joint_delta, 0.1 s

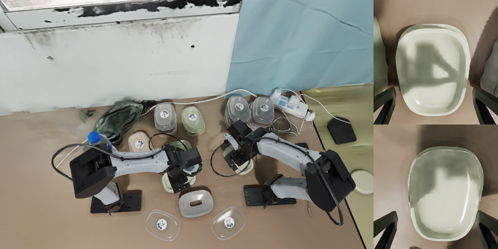R joints 33 73 35 -48 0 1, 159 -204 40, 6 5 -100, 54 -84 0, 97. L joints -70 92 51 -47 0 0, 92 62 39, 2 -5 -100, -94 -34 0, 97. Camera -151 24 973, 46 -1 -89, -4 -100 -1

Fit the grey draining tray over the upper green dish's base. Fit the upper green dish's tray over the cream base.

R726425485455510544501 L576448505467500582501
